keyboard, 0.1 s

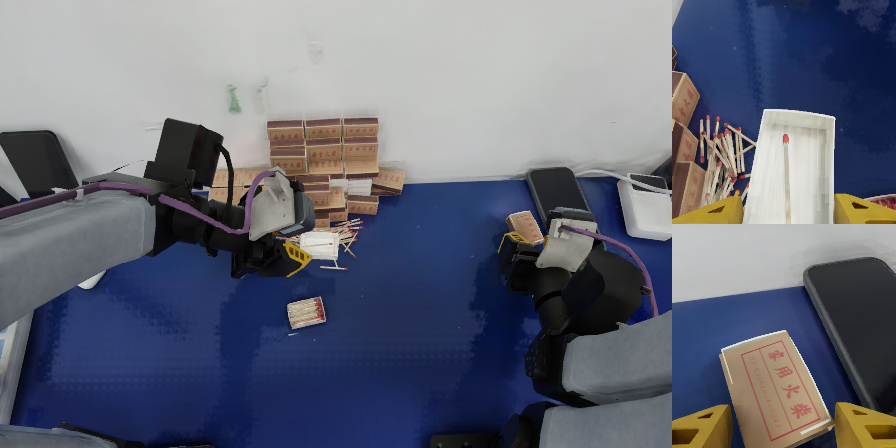R 304 564 271, 12 43 89, 99 -1 -13, 41. L -35 512 238, 81 59 8, 10 0 -100, 33. Camera 604, 2 89 46, 100 -2 0

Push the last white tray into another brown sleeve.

R> x6 L> a1 s1 x7
